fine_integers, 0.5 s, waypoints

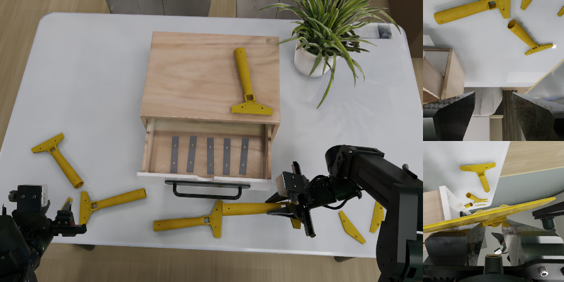R 328 -145 176, -16 84 -52, -98 -6 20, 23. L 313 318 235, 74 0 -67, 1 100 1, 44. Camera 154 -14 969, 39 1 -92, 1 -100 -1
32813,-14536,17639,-16148,17092,11154,2335,31295,31844,23473,115,23018,62,4353

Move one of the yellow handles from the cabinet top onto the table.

32356,-17352,7897,-16312,16772,11428,1160,31305,31862,23459,194,23057,34,4414
